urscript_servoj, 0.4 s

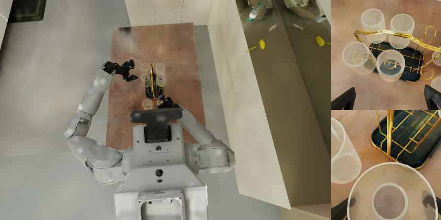R joints 1 -28 37 105 -22 -42 0, 477 -23 73, 55 46 -70, 63 -77 -1, 78. L joints 37 43 -40 -87 14 31 62, 653 159 264, 19 -67 -72, -96 -27 -1, 86. Camera -33 -21 1410, 32 -2 -95, -7 -100 -1
servoj([0.0182, -0.4885, 0.6373, 1.8411, -0.3789, -0.7261, -0.0039]) # right
rq_move(35) # right
servoj([0.6482, 0.7531, -0.7049, -1.5116, 0.2412, 0.5375, 1.0753]) # left
rq_move(12) # left

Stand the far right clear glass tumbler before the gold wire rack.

servoj([0.0150, -0.4963, 0.6430, 1.8388, -0.3762, -0.7304, -0.0100]) # right
rq_move(0) # right
rq_move(10) # left
